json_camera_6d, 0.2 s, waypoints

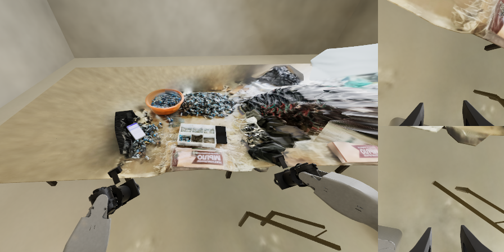R 428 260 734, 1 42 91, 96 -25 10, 27. L -235 271 656, 9 23 97, 87 -49 4, 36. Base. Head 0 42. Camera 817, 0 -74 -67
{"right": {"position": [0.428, 0.260, 0.734], "rotation": [-0.270, -0.871, 0.411, 0.963, -0.250, 0.102], "gripper": 0.027}, "left": {"position": [-0.235, 0.271, 0.656], "rotation": [-0.485, -0.839, 0.246, 0.870, -0.492, 0.037], "gripper": 0.036}, "base": [0.000, 0.000, 0.000], "head": [0.000, 0.735]}

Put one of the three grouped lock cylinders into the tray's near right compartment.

{"right": {"position": [0.431, 0.253, 0.736], "rotation": [-0.268, -0.869, 0.416, 0.963, -0.248, 0.101], "gripper": 0.026}, "left": {"position": [-0.238, 0.267, 0.654], "rotation": [-0.499, -0.825, 0.265, 0.863, -0.503, 0.058], "gripper": 0.036}, "base": [0.000, 0.000, -0.001], "head": [0.000, 0.735]}
